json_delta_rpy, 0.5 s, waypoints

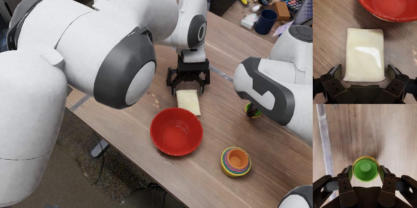R 677 20 51, 1 -1 -100, -100 2 -1, 51. L 604 235 18, -31 -28 -91, -66 75 0, 85. Camera 139 20 782, 41 31 -86, 62 -79 1

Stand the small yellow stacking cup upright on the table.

{"right": {"position": {"x": 6.2, "y": 1.0, "z": -2.4}, "rotation": {"roll": 0.5, "pitch": 0.5, "yaw": 1.2}, "grip": 0.40}, "left": {"position": {"x": 0.3, "y": -0.4, "z": -1.1}}}
